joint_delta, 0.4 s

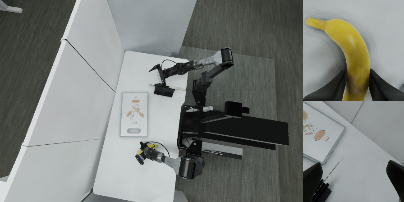R joints 12 82 -43 7 2 -40, 390 -227 198, 79 16 -59, 48 -77 42, 98. L joints -3 110 -56 5 27 -55, 361 290 21, 21 3 -98, 72 -68 13, 35. Camera 331 164 1142, 4 -23 -97, -98 -17 0

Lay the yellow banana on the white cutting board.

R348414467418603845501 L501497508501492501465
